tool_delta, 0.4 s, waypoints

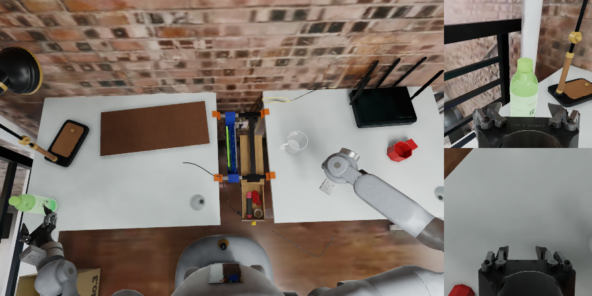R 447 1071 254, 29 93 21, -80 12 59, 50. L -668 992 72, -64 43 64, 70 -1 71, 85. Camera 1148, 0 95 31, 100 0 0

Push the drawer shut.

R572359522509542555501 L500500500500500500501
